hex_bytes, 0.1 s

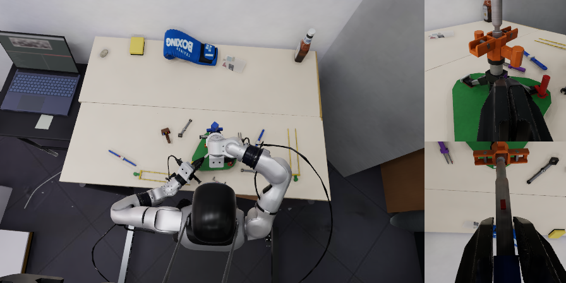R 20 833 309, -2 88 47, -100 0 -5, 18. L -27 956 260, 70 10 71, 71 0 -70, 0. Camera 1079, 1 94 33, 100 -1 0

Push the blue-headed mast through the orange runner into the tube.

82F80584A800800800FFF800800800800800800FFF
